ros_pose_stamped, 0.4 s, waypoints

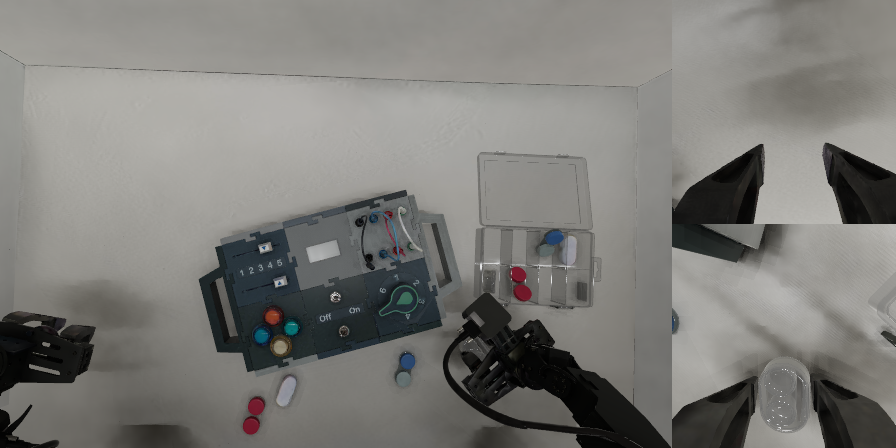R 224 -246 19, -10 14 -98, 58 -80 -18, 40. L 280 379 113, 0 1 -100, 26 97 1, 39. Camera 420 9 631, 3 -2 -100, 1 -100 2
right_pose: {position: {x: 0.2239, y: -0.2463, z: 0.0192}, orientation: {x: -0.947, y: -0.308, z: 0.025, w: 0.085}}
right_gripper: {position: 0.0399}
left_pose: {position: {x: 0.2804, y: 0.3791, z: 0.1131}, orientation: {x: -0.129, y: -0.992, z: -0.004, w: 0.001}}
left_gripper: {position: 0.0393}

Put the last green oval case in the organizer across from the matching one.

right_pose: {position: {x: 0.2583, y: -0.2406, z: 0.0921}, orientation: {x: -0.882, y: -0.420, z: -0.083, w: 0.196}}
right_gripper: {position: 0.0266}
left_pose: {position: {x: 0.2802, y: 0.3791, z: 0.1130}, orientation: {x: -0.129, y: -0.992, z: -0.004, w: 0.001}}
left_gripper: {position: 0.0397}
